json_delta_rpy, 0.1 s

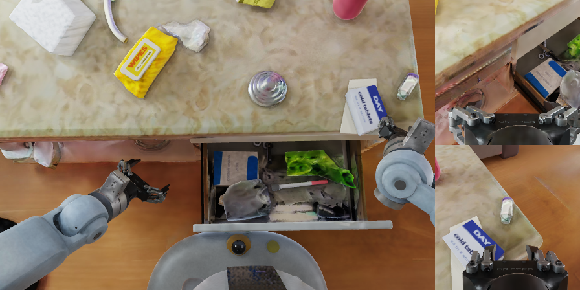R 422 -393 464, 54 -36 -76, -51 -86 5, 52. L 333 217 336, 44 -37 -82, -64 -77 1, 103. Camera 171 54 1426, 21 0 -98, -2 -100 0

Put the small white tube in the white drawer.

{"right": {"position": {"x": 14.9, "y": -6.6, "z": -0.6}, "rotation": {"roll": 0.1, "pitch": -0.6, "yaw": -1.3}, "grip": 0.52}}
